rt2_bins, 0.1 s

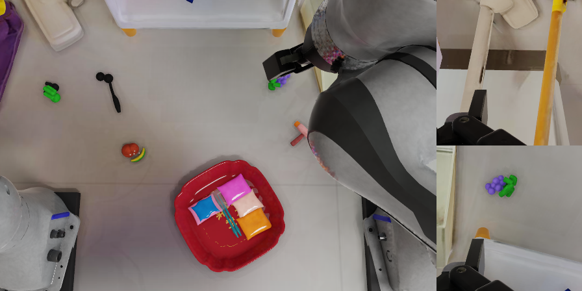R 239 -129 282, 20 10 -98, -33 94 2, 89. L 350 446 416, 51 0 -86, -2 100 -2, 89. Camera -13 -4 860, 21 1 -98, 1 -100 -1

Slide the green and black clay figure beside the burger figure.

0 127 139 124 128 128 132 0 128 128 128 128 128 128 0
